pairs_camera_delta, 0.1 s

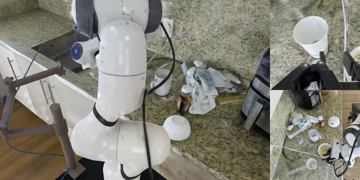R -98 -130 1227, 40 6 92, 73 58 -36, 34. Camera 816, 0 -78 -63

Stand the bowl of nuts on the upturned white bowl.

position x=+6 y=+10 z=-42 rotation rx=-4.4 ry=+0.3 rz=+13.0 grip=-3
